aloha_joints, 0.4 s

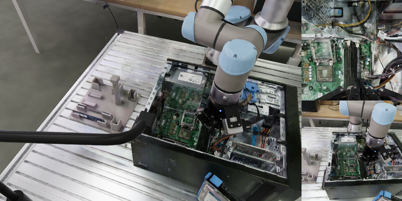R joints 77 -85 124 -132 -89 -14, 468 29 88, 0 0 -100, -3 100 0, 3. Camera 929 -8 721, -61 -23 -76, -35 94 0
[1.341, -1.476, 2.169, -2.306, -1.556, -0.237, 0.04]

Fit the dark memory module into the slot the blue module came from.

[1.341, -1.465, 2.194, -2.352, -1.553, -0.238, 0.00]
